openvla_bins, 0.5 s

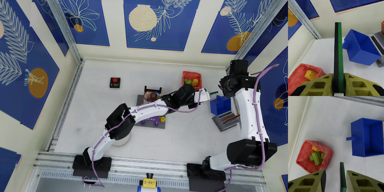R 427 -45 828, 28 2 96, 29 95 -10, 23. L 318 0 867, 85 -15 51, 24 96 -13, 10. Camera 946, 2 -52 -85

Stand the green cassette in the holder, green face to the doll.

141 144 163 95 131 119 65 84 129 135 124 115 156 0
